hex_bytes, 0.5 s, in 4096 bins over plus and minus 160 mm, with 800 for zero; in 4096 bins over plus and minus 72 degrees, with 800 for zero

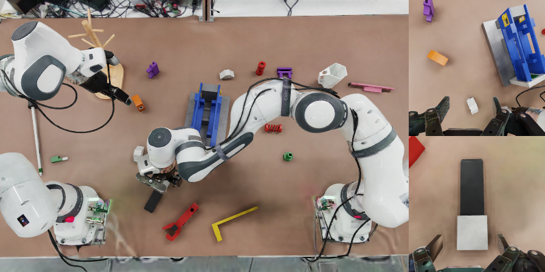R -169 1023 174, -10 97 -20, -89 1 45, 84. L -297 768 416, 35 94 0, 83 -31 -46, 70. Camera 1039, 0 94 34, 100 0 0

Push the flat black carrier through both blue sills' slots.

80480080D7FD8038002E48008008008008008002E2
